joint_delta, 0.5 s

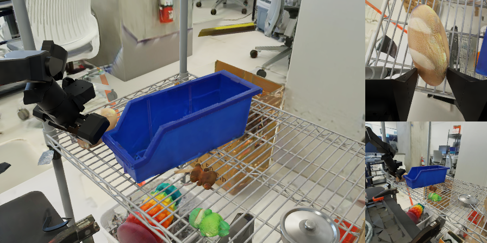R joints 52 146 126 -46 14 31, 395 433 39, 43 17 -89, 32 -95 -2, 45. Camera 150 -241 509, 53 66 -54, 78 -63 0

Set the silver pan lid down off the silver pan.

R500501502499500500521
